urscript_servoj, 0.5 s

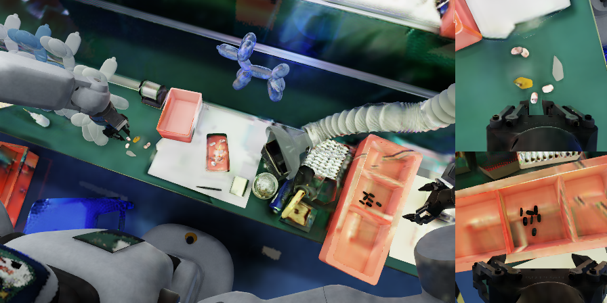R joints -125 -41 22 49 67 21 -63, 437 -671 150, 4 10 -99, 94 -35 0, 100. L joints 130 50 -48 -105 -37 17 34, 389 289 17, -1 0 -100, -95 31 1, 22. Camera 144 -198 966, 31 11 -94, 33 -95 0
servoj([-2.1741, -0.7177, 0.3785, 0.8480, 1.1754, 0.3732, -1.1056]) # right
rq_move(5) # right
servoj([2.2647, 0.8652, -0.8343, -1.8342, -0.6529, 0.2887, 0.5863]) # left
rq_move(200) # left

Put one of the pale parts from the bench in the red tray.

rq_move(0) # right
servoj([2.2903, 0.8688, -0.8420, -1.8212, -0.6520, 0.2874, 0.5699]) # left
rq_move(201) # left
